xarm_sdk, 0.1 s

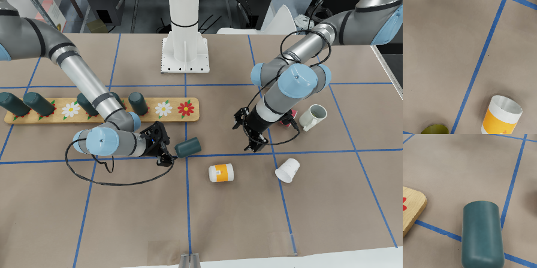R 591 -66 89, -20 55 -81, 94 34 0, 88. L 599 190 185, 8 -24 -97, 94 33 0, 88. Camera 856 3 810, -41 7 -91, 6 100 5
right.set_servo_cartesian([591.2, -66.5, 88.6, -179.8, -35.9, 109.6])
right.set_gripper_position(850)
left.set_servo_cartesian([599.4, 190.2, 184.6, -179.9, 15.0, 109.4])
left.set_gripper_position(850)

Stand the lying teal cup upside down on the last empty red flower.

right.set_servo_cartesian([590.6, -62.9, 85.2, -179.8, -35.9, 109.6])
right.set_gripper_position(848)
left.set_servo_cartesian([599.7, 190.5, 184.9, -180.0, 14.9, 109.4])
left.set_gripper_position(847)
